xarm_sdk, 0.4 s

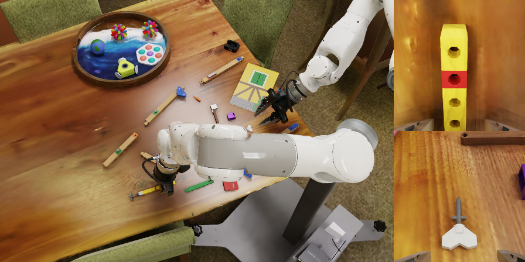R 322 7 54, 34 59 -73, 87 -50 0, 39. L 401 448 16, 11 24 -97, -90 44 1, 30. Camera -33 693 1204, 36 -36 -86, -71 -70 0
right.set_servo_cartesian([322.5, 7.0, 54.4, -179.7, -42.9, 59.8])
right.set_gripper_position(408)
left.set_servo_cartesian([400.8, 448.1, 15.9, 179.4, 15.1, -116.2])
left.set_gripper_position(318)

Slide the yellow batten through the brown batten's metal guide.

right.set_servo_cartesian([322.3, 6.8, 54.3, -179.7, -42.9, 59.9])
right.set_gripper_position(414)
left.set_servo_cartesian([402.3, 447.0, 13.9, 179.6, 15.0, -116.2])
left.set_gripper_position(268)
